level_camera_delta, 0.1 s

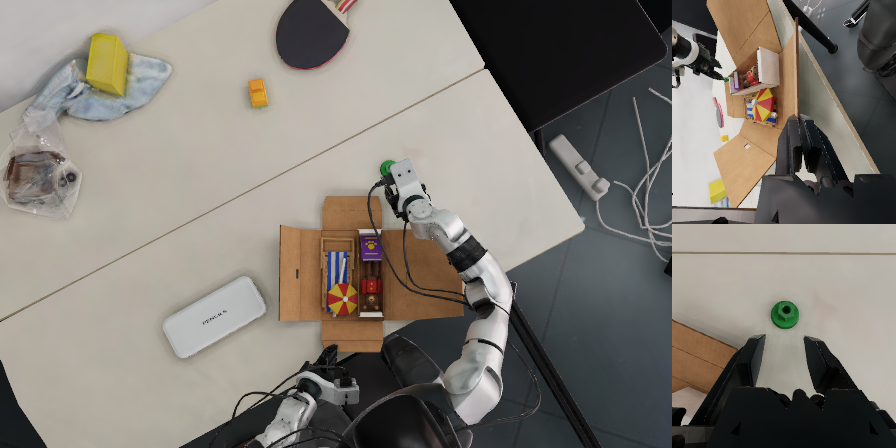R 130 1315 266, -21 79 58, 93 -2 37, 42. L -4 1316 -72, 43 64 64, 0 71 -71, 2. Camera 1354, 0 99 14, 100 0 0

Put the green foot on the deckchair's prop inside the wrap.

R496486509505501503499 L500500500500500500498
